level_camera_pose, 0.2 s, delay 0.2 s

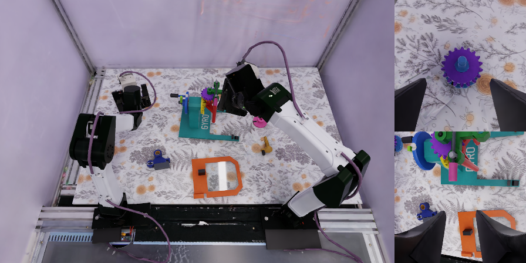R 85 679 503, -23 71 67, 94 35 -5, 40. L -295 878 689, -30 41 86, 95 0 32, 80. Camera 965, -1 86 51, 100 1 0
R521670376477571567594535495040 L426719422470541586595500532080

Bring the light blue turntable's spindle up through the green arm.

R521670376477571567594535495041 L427718425472539588595500530081
